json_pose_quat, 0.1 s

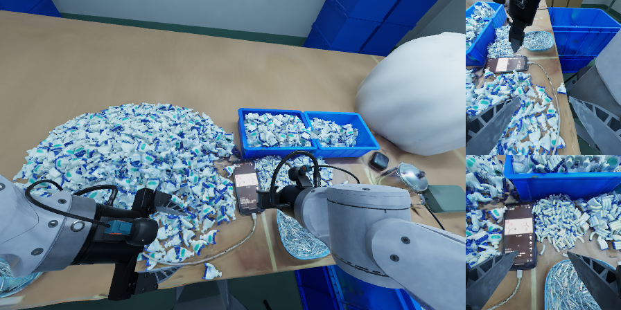R 246 -215 61, 41 -3 -91, -8 -100 0, 82. L 172 26 115, -10 -66 -75, -99 10 4, 83. Camera 152 -21 470, 47 -20 -86, -15 -98 15
{"right": {"position": [0.246, -0.215, 0.061], "rotation": [0.008, 0.977, -0.040, 0.209], "gripper": 0.082}, "left": {"position": [0.172, 0.026, 0.115], "rotation": [0.276, 0.631, -0.689, 0.226], "gripper": 0.083}}

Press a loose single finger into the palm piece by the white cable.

{"right": {"rotation": [0.008, 0.977, -0.040, 0.210]}, "left": {"position": [0.149, -0.005, 0.104], "rotation": [0.267, 0.586, -0.742, 0.184]}}
